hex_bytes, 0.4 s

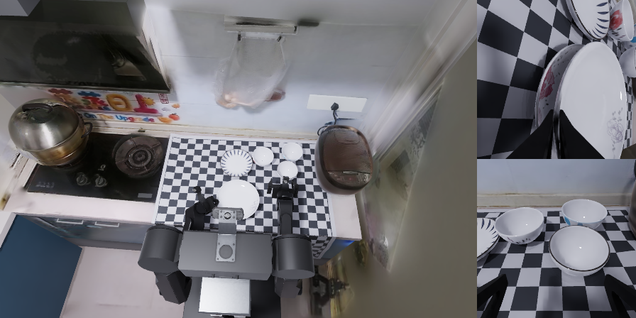R 217 1236 628, 4 36 93, 100 2 -5, 99. L -105 1279 537, 51 65 56, 73 -67 12, 6. Camera 1345, 0 85 52, 100 0 0

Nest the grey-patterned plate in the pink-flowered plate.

800800800800800800028800803802800800800FFF
